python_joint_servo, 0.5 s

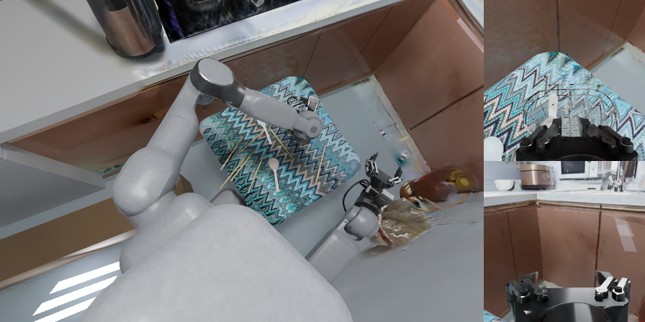R joints -56 82 29 97 5 -27 -7, 657 -198 274, 95 14 -27, 15 -99 0, 88. L joints -14 -64 75 -78 -135 -9 -66, 637 170 152, 52 27 -81, 46 -89 0, 23. Camera 100 9 1148, 19 19 -96, 71 -71 0
right.servo_j([-0.984, 1.438, 0.509, 1.693, 0.087, -0.464, -0.130])
right.gripper.move(0.088)
left.servo_j([-0.238, -1.124, 1.302, -1.357, -2.348, -0.151, -1.158])
left.gripper.move(0.023)

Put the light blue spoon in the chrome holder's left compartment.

left.servo_j([-0.318, -0.916, 1.379, -1.607, -2.219, 0.068, -0.944])
